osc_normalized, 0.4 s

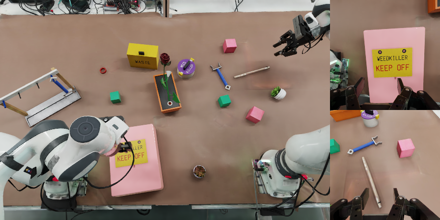R 588 -586 151, 5 55 -84, 100 -10 -1, 52. L 37 219 238, -1 2 -100, 9 -100 -2, 70. Camera -77 22 1045, 34 0 -94, -1 -100 0

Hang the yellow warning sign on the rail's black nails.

[-0.072, 0.004, -0.160, 0.093, 0.001, 0.204, -0.23, -0.182, -0.119, -0.212, 0.001, 0.005, 0.022, -0.64]
